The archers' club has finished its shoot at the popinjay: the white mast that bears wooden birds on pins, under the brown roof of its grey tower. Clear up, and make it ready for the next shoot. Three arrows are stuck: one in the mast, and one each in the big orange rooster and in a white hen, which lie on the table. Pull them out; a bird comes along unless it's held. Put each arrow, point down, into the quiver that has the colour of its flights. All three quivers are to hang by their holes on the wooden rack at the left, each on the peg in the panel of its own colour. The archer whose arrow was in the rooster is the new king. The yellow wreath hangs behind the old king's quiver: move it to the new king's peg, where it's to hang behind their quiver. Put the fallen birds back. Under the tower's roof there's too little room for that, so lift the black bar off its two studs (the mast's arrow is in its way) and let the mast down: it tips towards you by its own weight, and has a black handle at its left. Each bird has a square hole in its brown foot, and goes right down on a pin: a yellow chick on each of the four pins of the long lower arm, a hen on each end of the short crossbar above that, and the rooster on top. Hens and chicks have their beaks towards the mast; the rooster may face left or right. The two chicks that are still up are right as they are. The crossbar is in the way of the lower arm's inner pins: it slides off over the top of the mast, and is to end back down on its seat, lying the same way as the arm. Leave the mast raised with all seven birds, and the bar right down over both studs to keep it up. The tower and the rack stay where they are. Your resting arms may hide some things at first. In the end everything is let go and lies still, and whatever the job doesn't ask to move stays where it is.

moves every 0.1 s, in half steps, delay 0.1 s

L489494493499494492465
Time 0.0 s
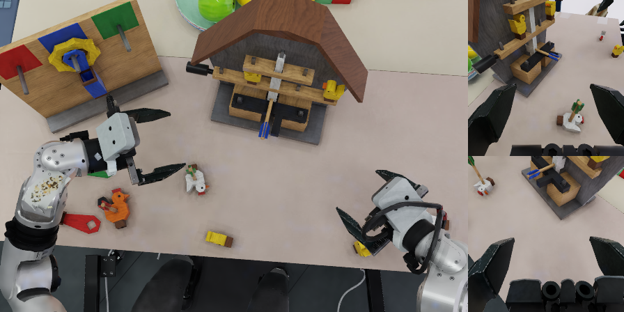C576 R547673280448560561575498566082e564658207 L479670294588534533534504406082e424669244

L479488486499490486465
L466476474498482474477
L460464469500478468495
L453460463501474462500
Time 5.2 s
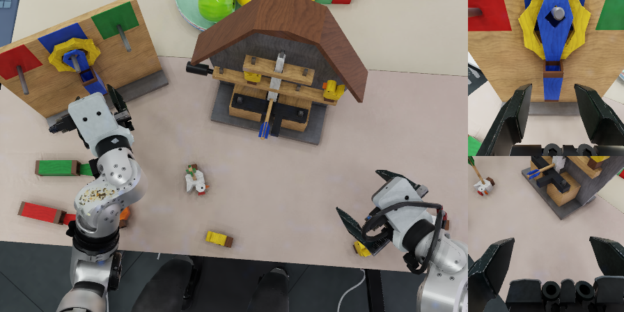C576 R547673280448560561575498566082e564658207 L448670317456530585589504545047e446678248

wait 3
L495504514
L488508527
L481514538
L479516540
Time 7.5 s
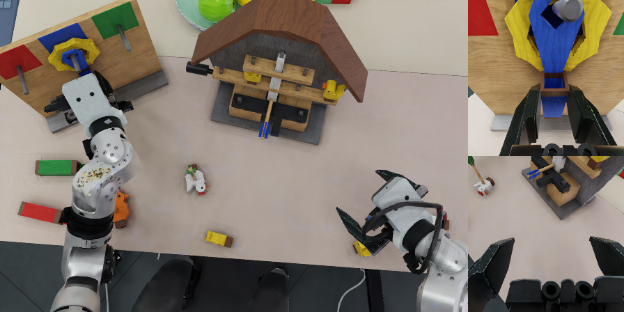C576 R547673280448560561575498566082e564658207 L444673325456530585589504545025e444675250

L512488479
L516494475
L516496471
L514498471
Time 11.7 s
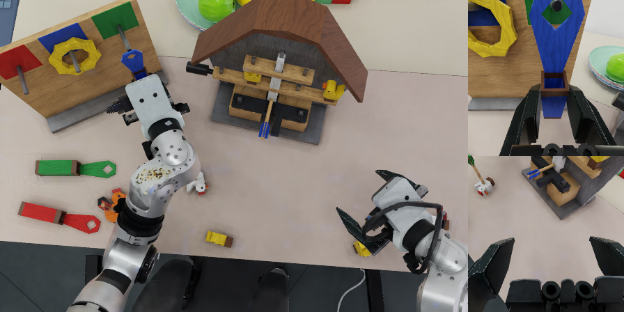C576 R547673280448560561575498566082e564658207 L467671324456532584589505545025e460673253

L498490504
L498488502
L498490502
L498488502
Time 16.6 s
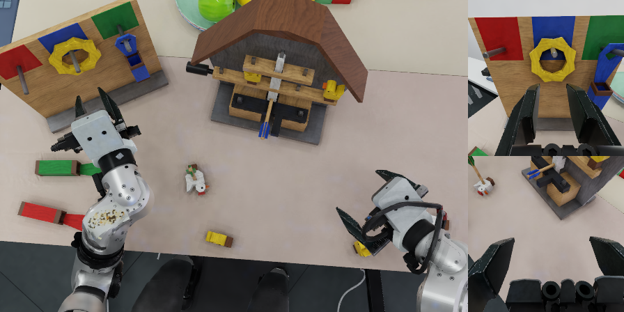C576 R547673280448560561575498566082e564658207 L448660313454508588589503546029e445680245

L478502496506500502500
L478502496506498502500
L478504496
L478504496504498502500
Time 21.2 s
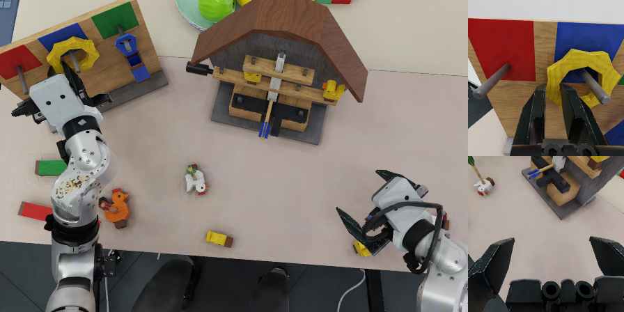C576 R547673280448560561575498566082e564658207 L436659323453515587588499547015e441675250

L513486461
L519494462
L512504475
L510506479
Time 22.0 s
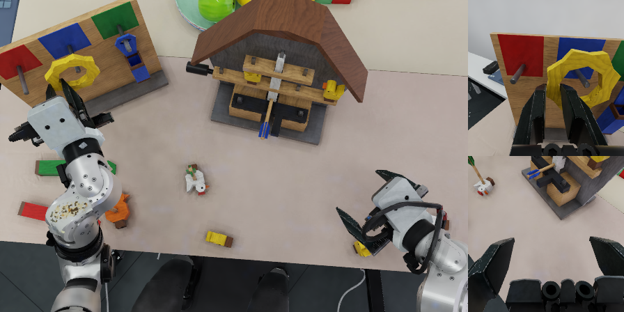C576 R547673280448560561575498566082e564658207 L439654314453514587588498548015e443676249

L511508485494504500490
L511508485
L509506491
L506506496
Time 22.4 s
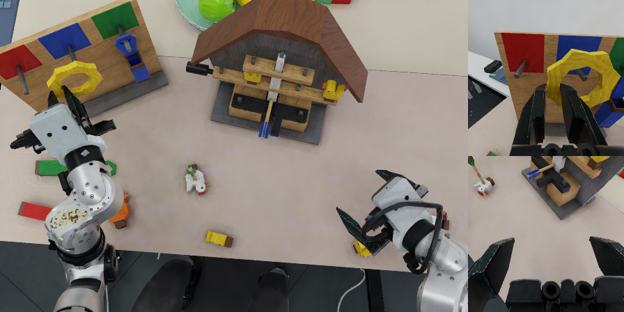C576 R547673280448560561575498566082e564658207 L441654311454515587588499547015e445676249

L504508500
L504508502
L506508502
L506508502
L504508502
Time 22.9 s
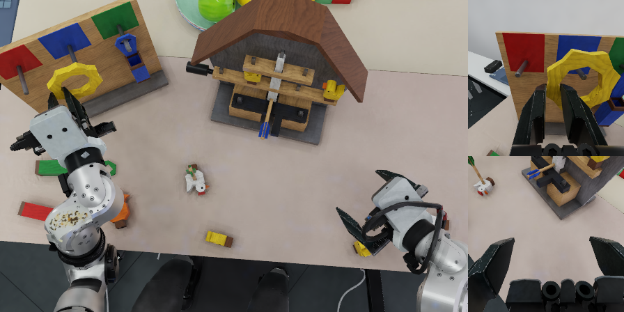C576 R547673280448560561575498566082e564658207 L441654311454515588588499547015e445677249

L502506502
L500506500
hold
hold
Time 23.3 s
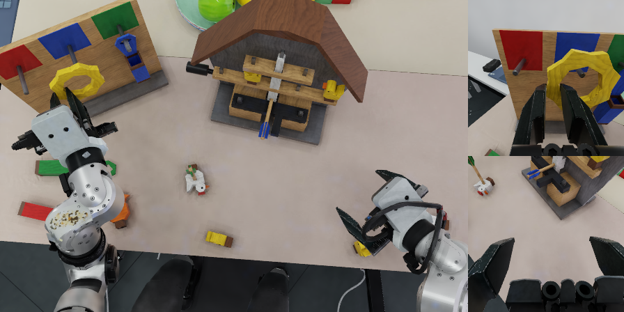C576 R547673280448560561575498566082e564658207 L441655311455516588589499546015e445677249

hold
hold
L489500481510498501490
L477500462518498503490
L455492457522498502490
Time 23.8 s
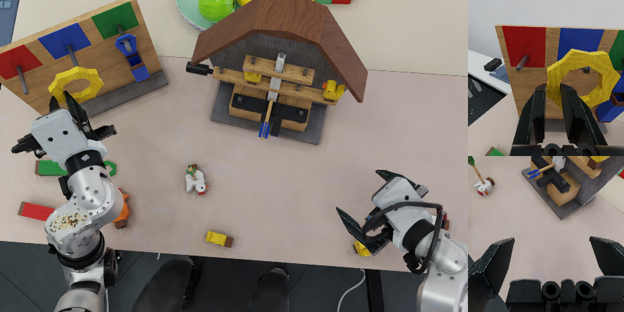C576 R547673280448560561575498566082e564658207 L439657308454514587588499547015e442678245

L437482467522500502490
L434484477518498501490
L433488491514498499490
L434492503514498499490
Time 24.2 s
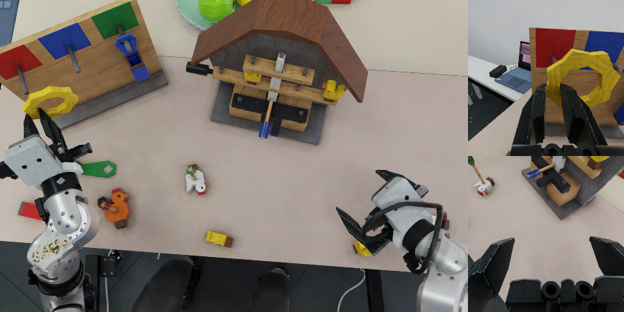C576 R547673280448560561575498566082e564658207 L430657304455506589589496546015e434681236

L436498525510496501490
L449502538506496502490
L466500533
L474502528
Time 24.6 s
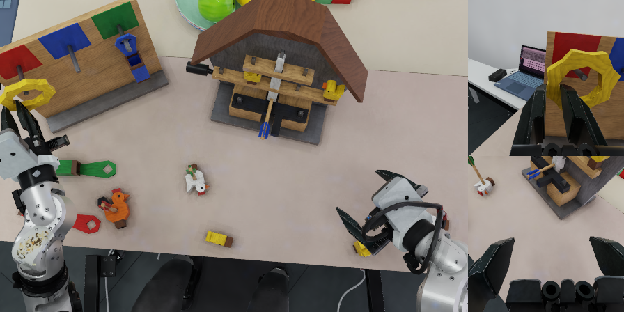C576 R547673280448560561575498566082e564658207 L421658309454503589589494546015e430680234

L480502526
L480500528
L484498521
L487500517
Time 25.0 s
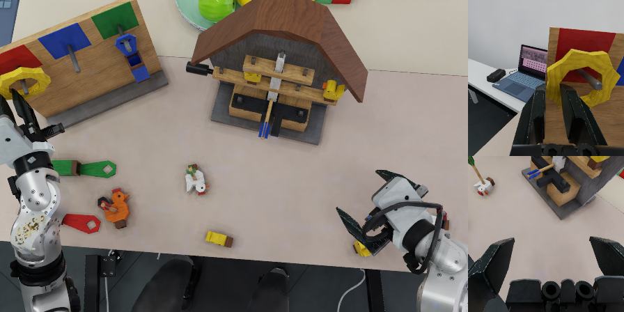C576 R547673280448560561575498566082e564658207 L419659314454504589589494546015e430679236

L491502513
L493502513
L495498508
L496500506
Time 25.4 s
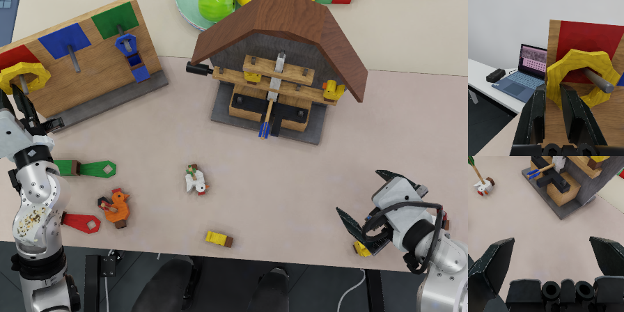C576 R547673280448560561575498566082e564658207 L418661316454504589588494546015e430679236

L500502504
L500500504
L498498502504498502514
L498498500502498502512
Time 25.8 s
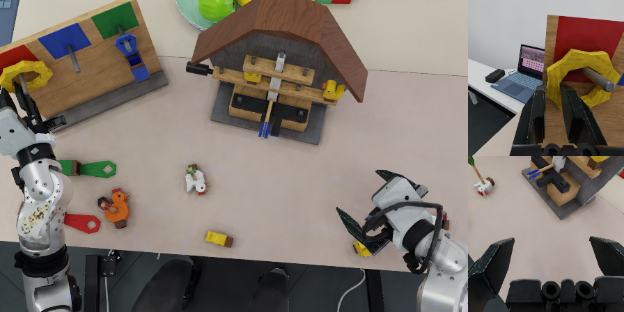C576 R547673280448560561575498566082e564658207 L419661317454503589588494547016e430679237

L498498498502498502510
L494494498
L494494498
L496496498
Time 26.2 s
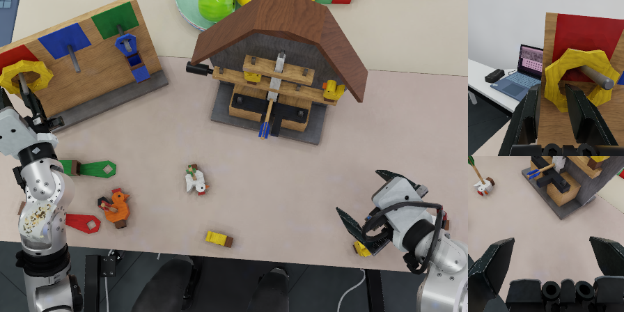C576 R547673280448560561575498566082e564658207 L419662317453502588588494547026e431679237

L496496498
hold
hold
hold
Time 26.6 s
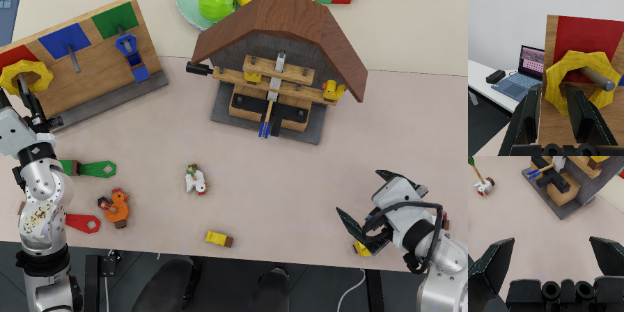C576 R547673280448560561575498566082e564658207 L418661317453502588588494547026e431679236

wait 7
L510500479
L521502458
L534500439
L541500437498502496500
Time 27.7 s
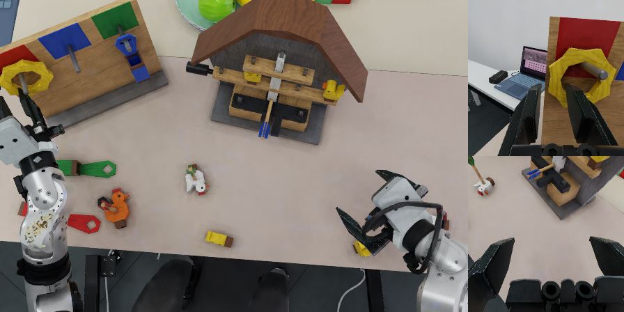C576 R547673280448560561575498566082e564658207 L420662311452501588588495548026e432681234

L561494455489500491520
L576492476479496488520
L566498493479498492512
L570508497476500500500
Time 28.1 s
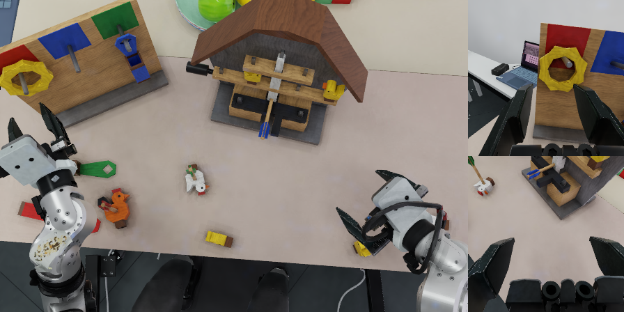C576 R547673280448560561575498566082e564658207 L431658305450509586586492550046e438682237

L574510500478498504500
L593502505478500504500
L588514519485500513500
L583524534492502521500
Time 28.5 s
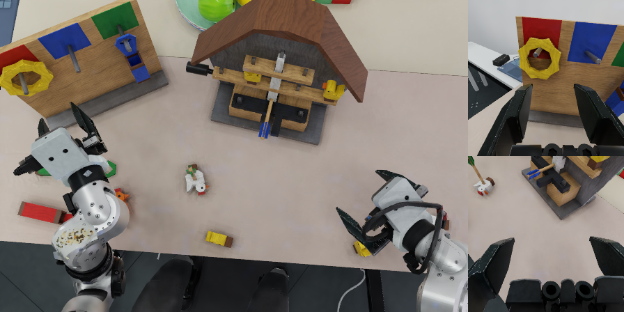C576 R547673280448560561575498566082e564658207 L443658306448517584585498553046e448680245

L571528539500500524500
L570530547503504516500
L566534553505508512500
L560532554505510508500
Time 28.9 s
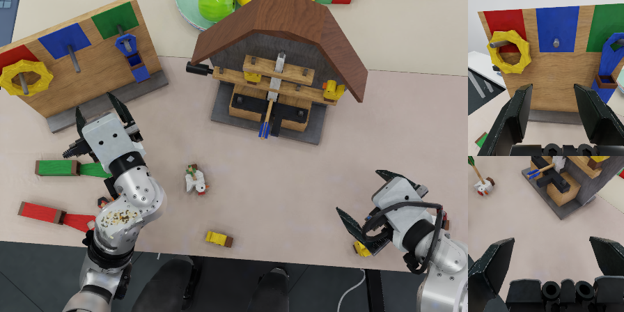C576 R547673280448560561575498566082e564658207 L453664313447511584585507553046e450680246

L543522537504508504500e520498504
L542516527502506498500e526498504
L542512521502506494500
L540512521500506494500
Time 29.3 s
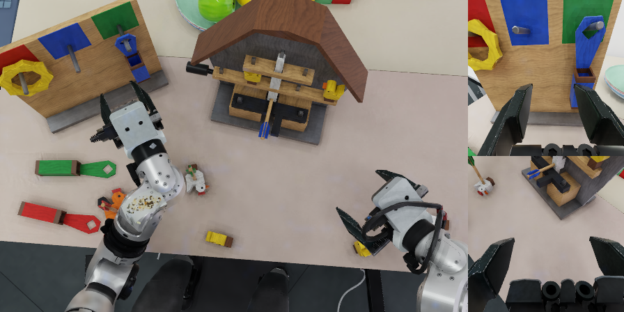C576 R547673280448560561575498566082e564658207 L459668319449510585586507550046e453679247

L537510517502506494500
L533506514502506496500
L531504512502506496500
L531502510502506496500
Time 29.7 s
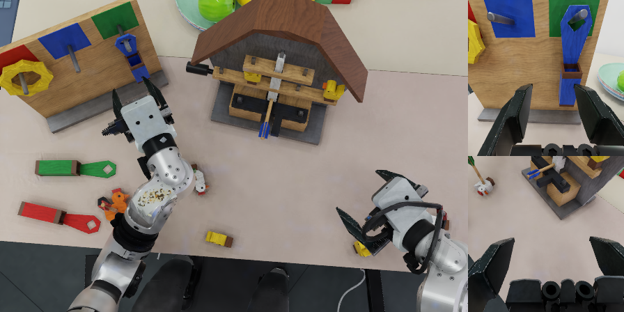C576 R547673280448560561575498566082e564658207 L462670321451512586587505549046e455679248

L529500510500504496500
L529500508
L527500508502506498500
L520498504
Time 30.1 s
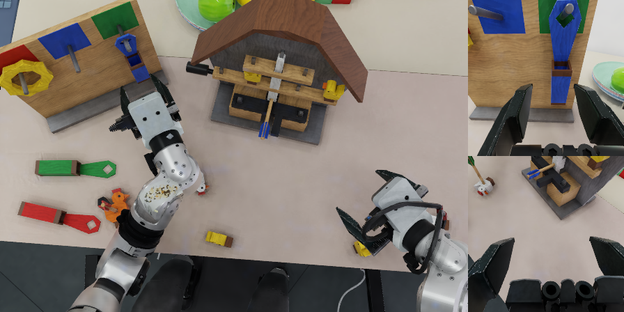C576 R547673280448560561575498566082e564658207 L465672322452513586587503549046e457678248

L518496503
L516496501
L516496501
L514496501
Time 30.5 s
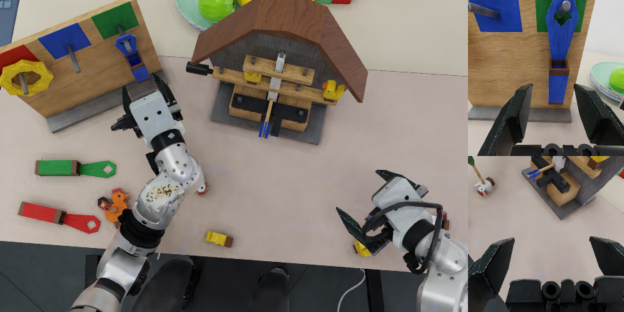C576 R547673280448560561575498566082e564658207 L465672323452513587588502548046e457678248

L514494501
L512494499
L508496499
hold
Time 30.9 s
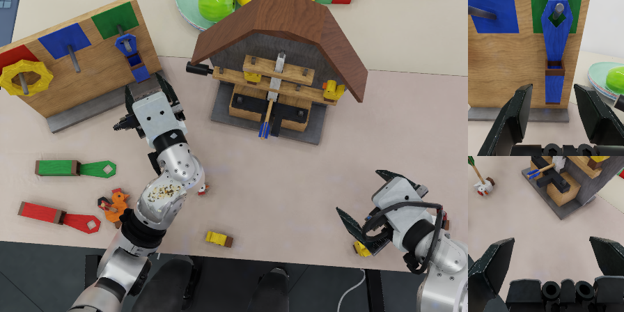C576 R547673280448560561575498566082e564658207 L467671323454513588589502546046e457678248

hold
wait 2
L493502517502498502500
L486506533506498504500
L479506544506498504500
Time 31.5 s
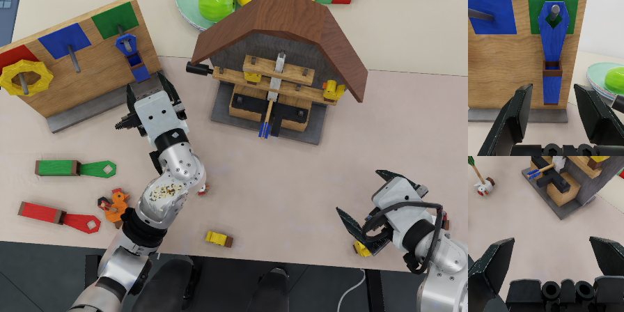C576 R547673280448560561575498566082e564658207 L467671325454511588589502546046e457677249

L473508544
L477506536
L480506528
L485502515
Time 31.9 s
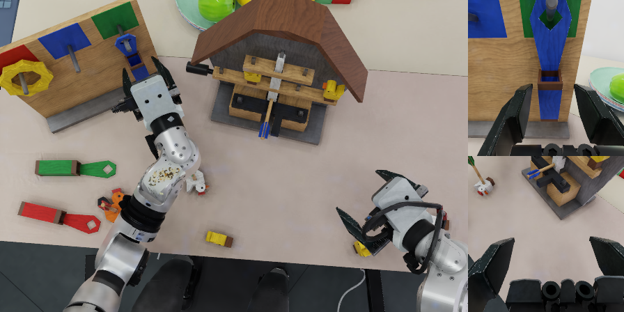C576 R547673280448560561575498566082e564658207 L464672331453509588588503547046e457674252

L490500507
L494498502500498498460
L494498502500498498460
L494498502500500498467
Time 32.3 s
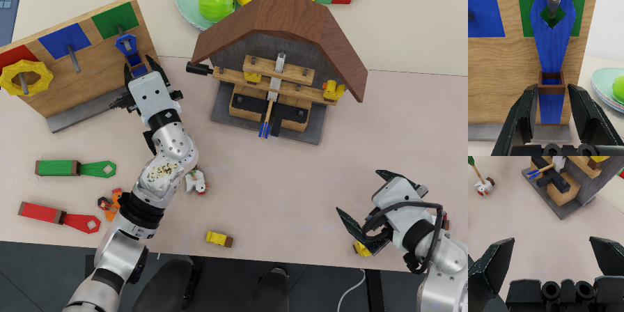C576 R547673280448560561575498566082e564658207 L463672332453509588588503547025e457674253

L496498500500500498475
L496500500500500498475
L498500500500500498475
hold
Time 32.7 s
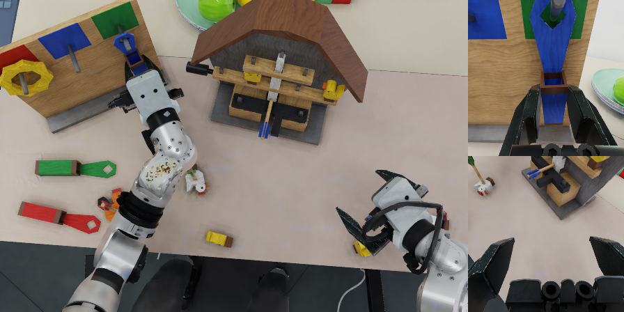C576 R547673280448560561575498566082e564658207 L463672332453509588588503547025e457674253

hold
hold
hold
L502496494
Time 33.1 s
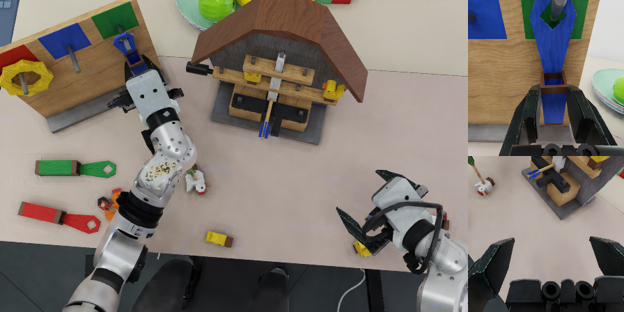C576 R547673280448560561575498566082e564658207 L463672332453509588588502547025e457674253

L505490486
L510490479
L514492473
L516494473
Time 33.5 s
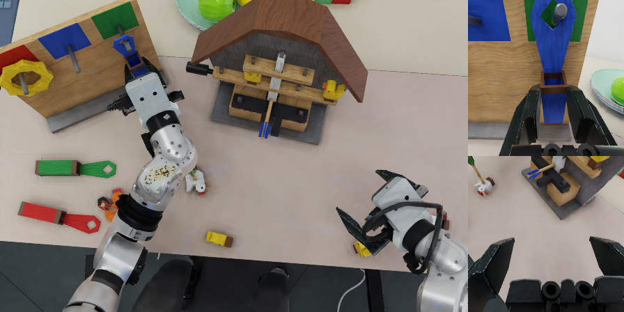C576 R547673280448560561575498566082e564658207 L464671330453510588588502547025e457675252

L514494477
L515494481
L509496487
L509498487
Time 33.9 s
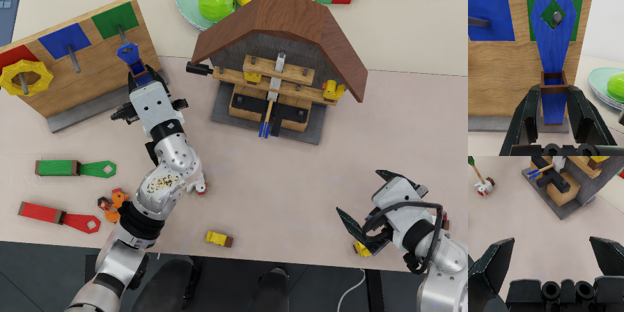C576 R547673280448560561575498566082e564658207 L466670326454510588588502547025e457676250

L509500485
L511498483
L511498485
L509500491
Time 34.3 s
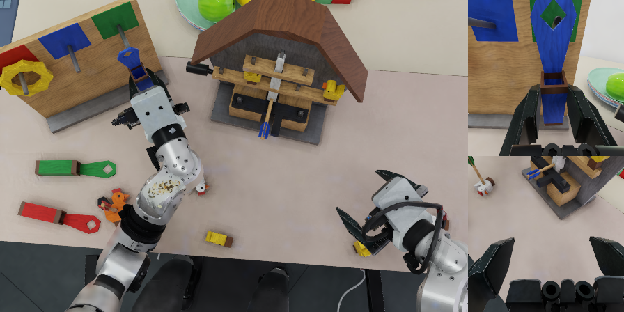C576 R547673280448560561575498566082e564658207 L466669324453509588588502547025e457677250

L506502496
L504504498
L504504498
L504504498
L504502498
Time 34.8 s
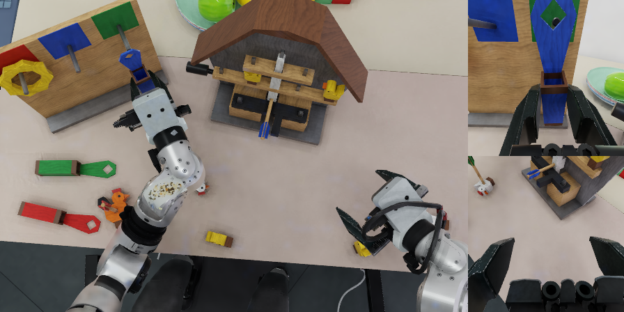C576 R547673280448560561575498566082e564658207 L467669324453509588588502547025e457677249

hold
hold
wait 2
L481500487
L464500475498500500490
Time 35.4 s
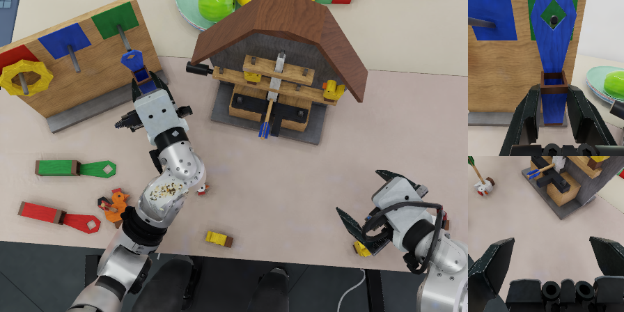C576 R547673280448560561575498566082e564658207 L467670323453510588588502547025e456678248

L447498464498502500490
L447496462496504498490
L456496469
L464494477496504498490
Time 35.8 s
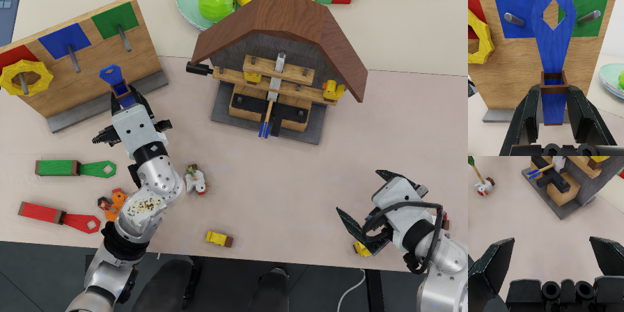C576 R547673280448560561575498566082e564658207 L457670316453510588588504547025e450681244

L467498482
L469500484
L475502488496504498490
L483500493
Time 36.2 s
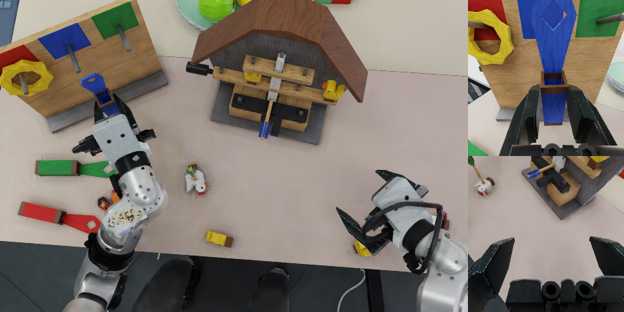C576 R547673280448560561575498566082e564658207 L452669313454511588589505546025e447682242

L486502501
L489506509
L485506511496500498490
L485508513
